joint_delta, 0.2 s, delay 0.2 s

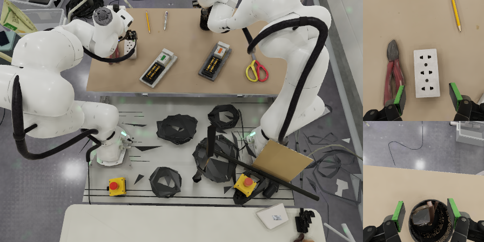R joints 26 22 0 -104 -52 154 64, 699 -99 125, 66 -6 -75, 8 -99 15, 66. L joints -5 -26 -7 -160 17 161 -32, 460 324 117, 47 4 -88, 8 -100 0, 70. Camera -315 11 987, 35 2 -94, 1 -100 -2

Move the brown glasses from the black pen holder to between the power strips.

R501513498511496505504501 L493489504499494489505501
